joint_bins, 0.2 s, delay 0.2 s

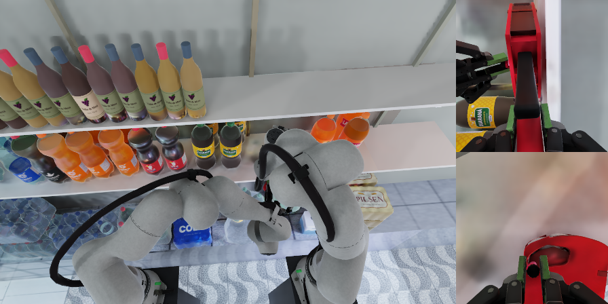R joints -123 -24 135 -140 2 176 42, 561 -282 79, 36 -18 -91, -41 -91 1, 14. L joints -46 65 -28 -100 137 84 -59, 426 -235 24, 98 -17 0, 0 -1 -100, 25. Camera -126 -9 1116, 57 -3 -82, -8 -100 -2

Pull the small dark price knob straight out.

129 128 127 128 129 129 130 84 128 128 128 128 128 129 128 0
